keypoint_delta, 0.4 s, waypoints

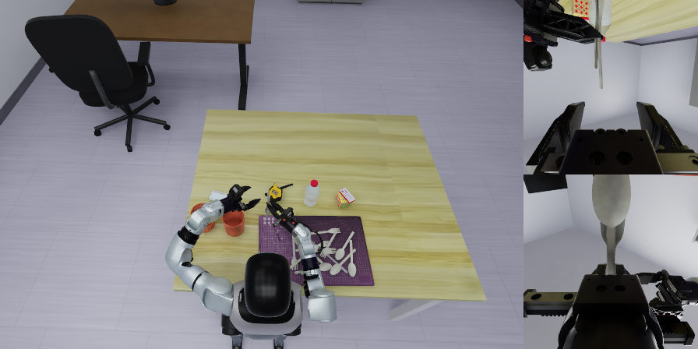R 42 987 553, -70 -24 67, -69 0 -72, 9. L -20 900 541, 80 26 55, -57 4 82, 57. Camera 1184, 1 82 57, 100 -1 0

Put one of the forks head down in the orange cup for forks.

R500500500494500494506500506 L510494494503512491495516496
